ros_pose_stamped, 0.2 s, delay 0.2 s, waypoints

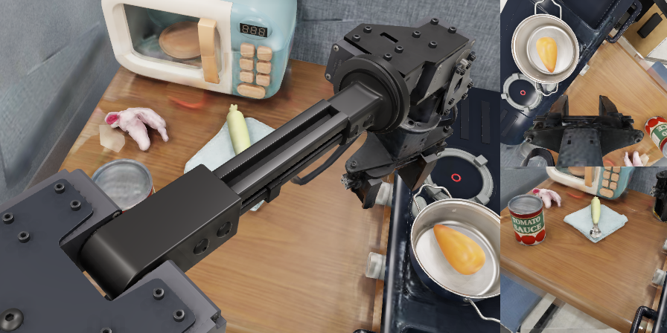R 294 -139 158, -2 1 -100, -71 70 2, 40. Camera -5 -120 576, 53 20 -82, 35 -94 0
pose: {position: {x: 0.2937, y: -0.1389, z: 0.1576}, orientation: {x: 0.385, y: -0.923, z: -0.008, w: 0.006}}
gripper: {position: 0.0405}

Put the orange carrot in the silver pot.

pose: {position: {x: 0.2953, y: -0.1104, z: 0.1544}, orientation: {x: 0.393, y: -0.920, z: -0.010, w: -0.003}}
gripper: {position: 0.0419}
